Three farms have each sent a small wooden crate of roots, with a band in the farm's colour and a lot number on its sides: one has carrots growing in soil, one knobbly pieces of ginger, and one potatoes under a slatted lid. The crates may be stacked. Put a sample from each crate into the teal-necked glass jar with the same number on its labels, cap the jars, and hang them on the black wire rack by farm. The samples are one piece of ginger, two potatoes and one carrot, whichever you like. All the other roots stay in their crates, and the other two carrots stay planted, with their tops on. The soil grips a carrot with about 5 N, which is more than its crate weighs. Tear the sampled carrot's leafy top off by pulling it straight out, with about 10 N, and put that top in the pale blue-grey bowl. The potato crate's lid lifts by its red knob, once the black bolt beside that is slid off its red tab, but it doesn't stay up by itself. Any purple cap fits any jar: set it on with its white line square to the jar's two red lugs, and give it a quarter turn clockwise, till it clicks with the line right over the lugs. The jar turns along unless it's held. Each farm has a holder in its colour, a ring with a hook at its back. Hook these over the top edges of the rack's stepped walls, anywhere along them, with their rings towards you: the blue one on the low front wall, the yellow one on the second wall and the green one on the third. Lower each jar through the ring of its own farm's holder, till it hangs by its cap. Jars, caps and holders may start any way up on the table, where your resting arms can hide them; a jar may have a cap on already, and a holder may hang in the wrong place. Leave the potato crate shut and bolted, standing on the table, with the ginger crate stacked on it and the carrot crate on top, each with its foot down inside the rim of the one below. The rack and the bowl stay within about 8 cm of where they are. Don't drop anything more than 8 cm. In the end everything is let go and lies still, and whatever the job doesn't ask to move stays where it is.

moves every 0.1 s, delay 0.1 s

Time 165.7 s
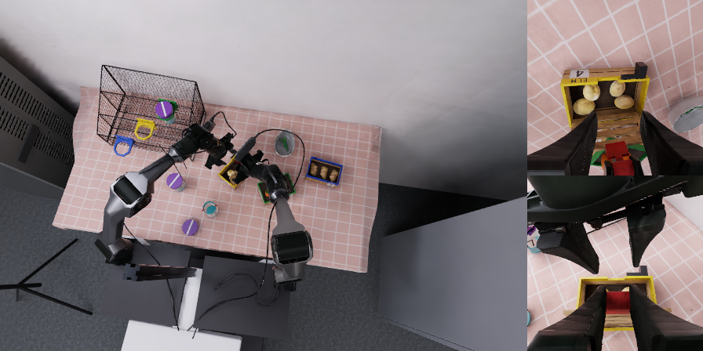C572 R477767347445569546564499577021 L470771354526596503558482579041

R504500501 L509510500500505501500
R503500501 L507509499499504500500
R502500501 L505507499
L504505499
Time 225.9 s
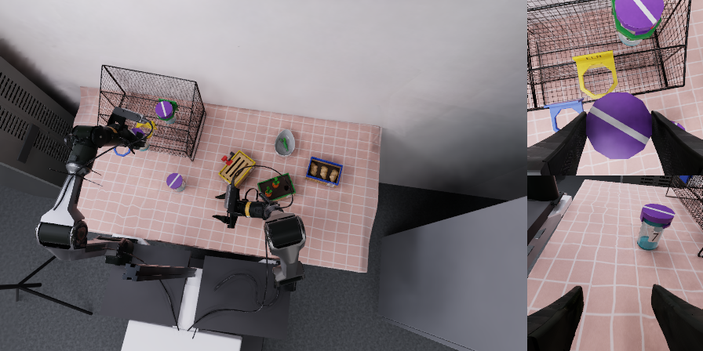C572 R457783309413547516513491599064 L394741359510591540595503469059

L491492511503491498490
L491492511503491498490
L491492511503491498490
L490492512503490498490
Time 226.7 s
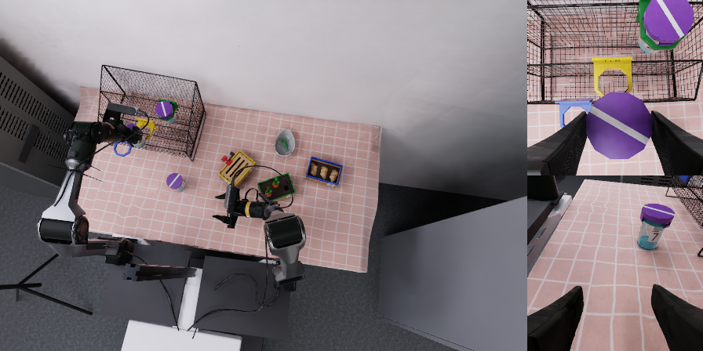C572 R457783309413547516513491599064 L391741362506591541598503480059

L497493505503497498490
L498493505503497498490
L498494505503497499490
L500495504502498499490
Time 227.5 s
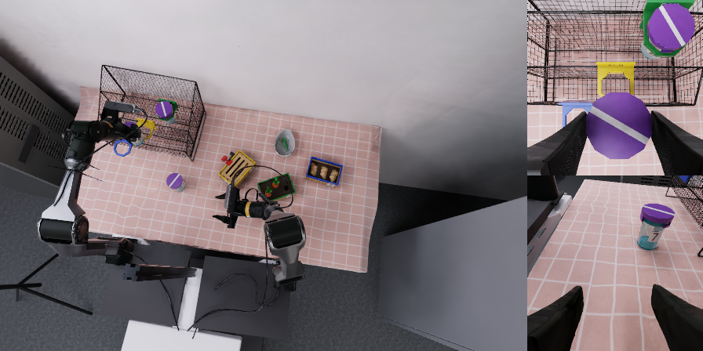C572 R457783309413547516513491599064 L390739363506590543598502482059

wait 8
L500500503501500500490
L501500506
L502501508502500499490
L503501509
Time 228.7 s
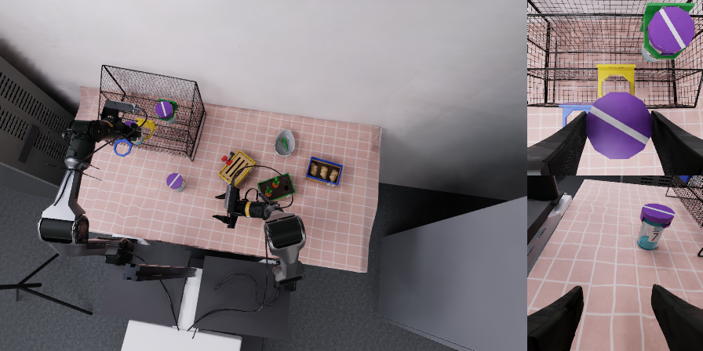C572 R457783309413547516513491599064 L391739365506590544598502483059

L503500509503501499490
L504500509503501499490
L504500510503501499490
L504501510503501499490
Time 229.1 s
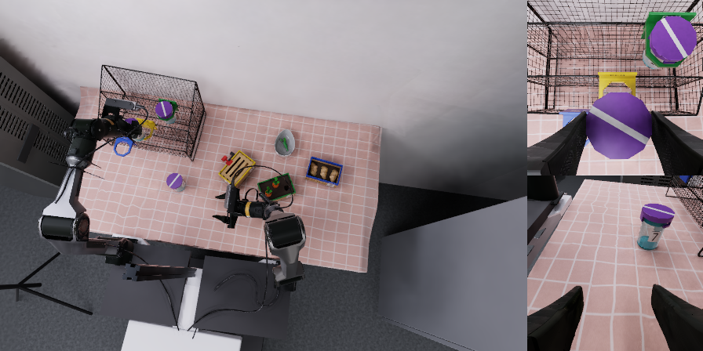C572 R457783309413547516513491599064 L391740368506588546599502483059

L505501510504501499490
L505500509504502499490
L504501508507502498490
L504505507509502498490
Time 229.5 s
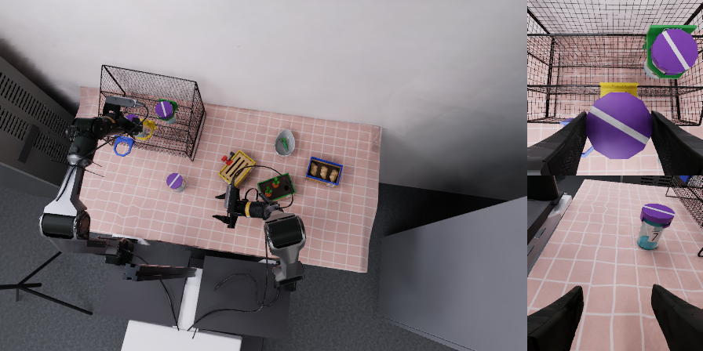C572 R457783309413547516513491599064 L391740371506586551599503483059

L504506506510501497490
L503504503508501498490
L503502501505501499490
L502503499
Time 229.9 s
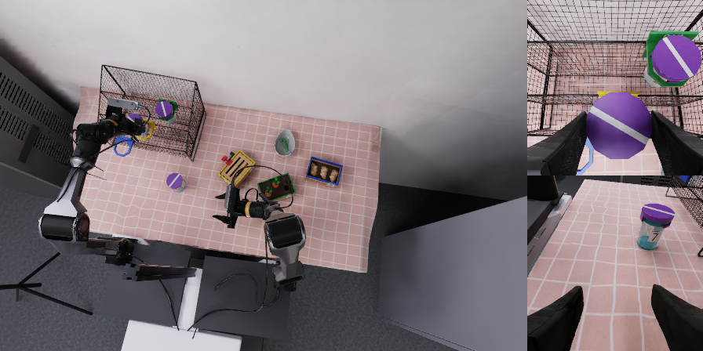C572 R457783309413547516513491599064 L392743373508582557599502483059

L502502498
L502501497
L502500497
L501500494
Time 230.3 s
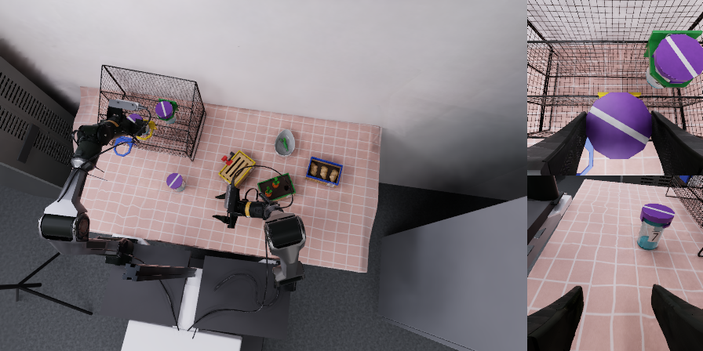C572 R457783309413547516513491599064 L391745373508582557599502484059

L500499491
L501499490
L501501493
L501503496
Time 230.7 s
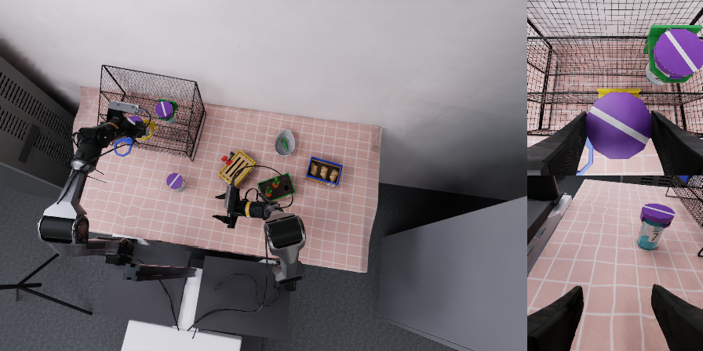C572 R457783309413547516513491599064 L391745372508582557599503483059

L502505498
L502506498
L502504498
L503504500498501500490
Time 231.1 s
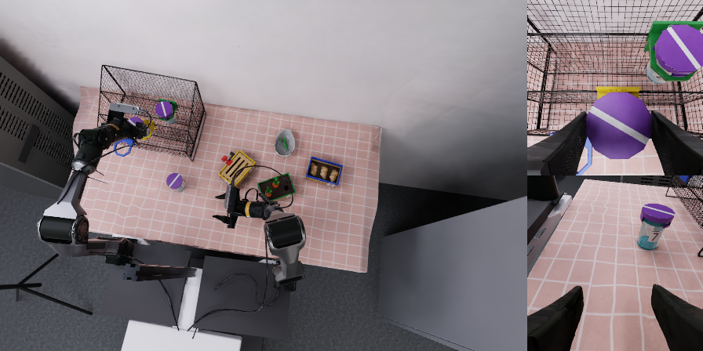C572 R457783309413547516513491599064 L391747372508581558599502483059

L503505502496501500490
L503507503494501501490
L503508503492501501490
L503507502493501501490
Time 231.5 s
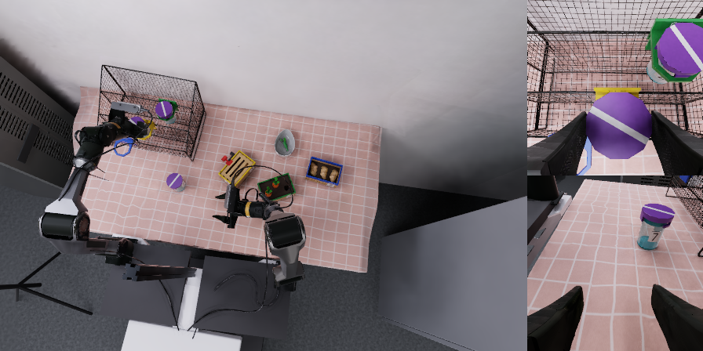C572 R457783309413547516513491599064 L392749374508585553599502483059

L503507501494501501490
L503508500495501501490
L503508500495501501490
L503509500495501501490
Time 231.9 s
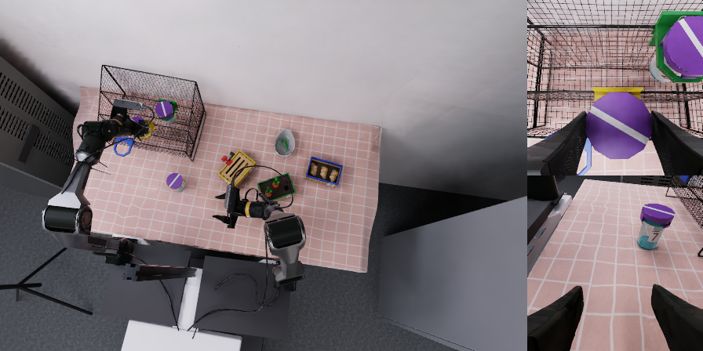C572 R457783309413547516513491599064 L391751374507587549598502483059

L503508500495501501490
L503508499497501501490
L503508498
L503509498
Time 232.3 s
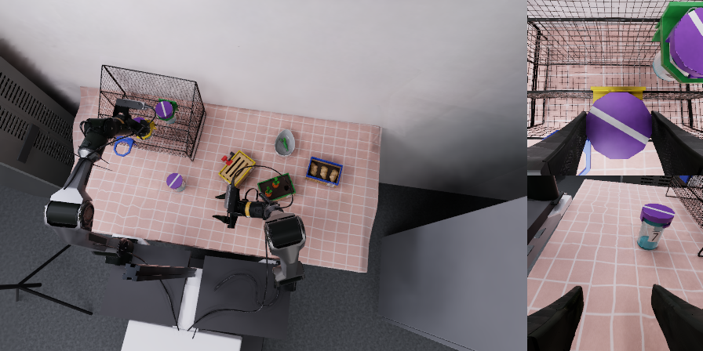C572 R457783309413547516513491599064 L392753375506588546598502483059

L503511498
L503513498
L503513498
L503513498
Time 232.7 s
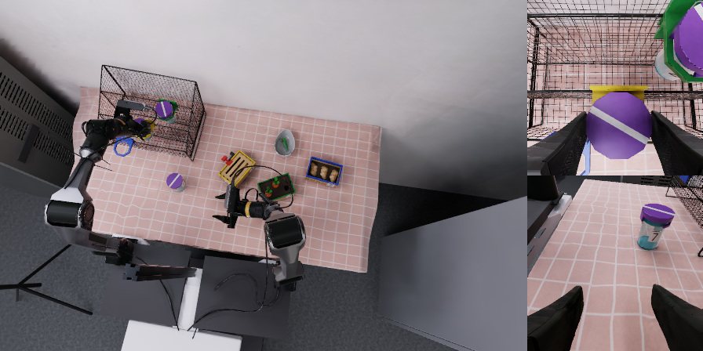C572 R457783309413547516513491599064 L391756375506588546598503483059

L504513498
L504513498
L504512498
L504509497
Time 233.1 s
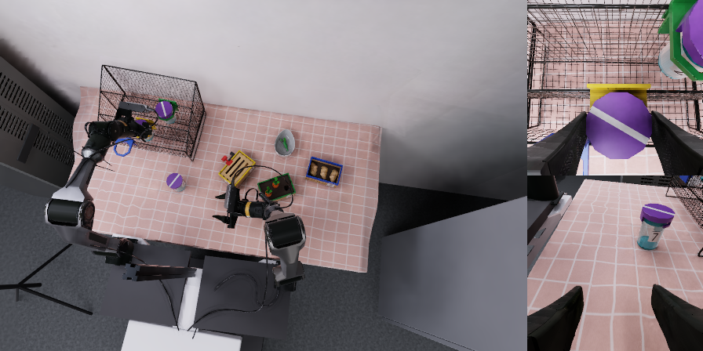C572 R457783309413547516513491599064 L391759375506588546599503483059

L504506497
L504504498
L504504498
L504504498
L504503498
L503503498
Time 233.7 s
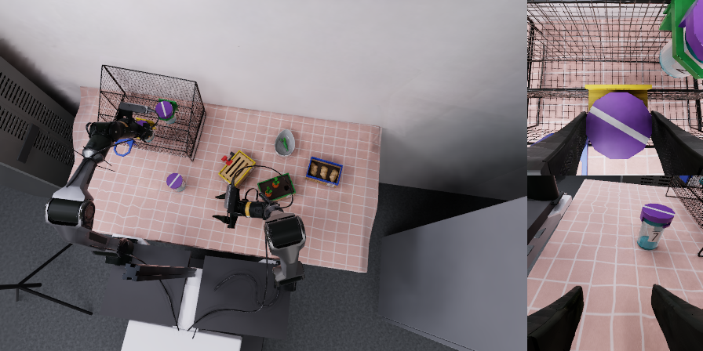C572 R457783309413547516513491599064 L392759375506589546598503483059

L502503498
L502502499
L502502499
R500500500500500500512 L502501498499501500527
R500500500500500500512 L501501498499501500527
R500500500500500500507 L501501498499500500522
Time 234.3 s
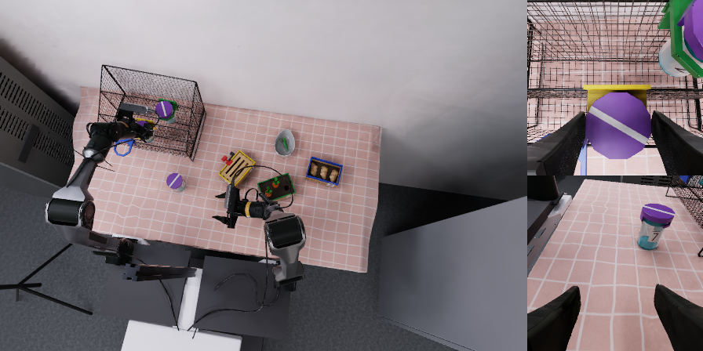C572 R457783309413547516513491599075 L393759375507588546598502482081

L498500498
R489493509500499501500 L495487492499500500500
R479487518499499503500 L493474485
R480487517 L493473486500501501500
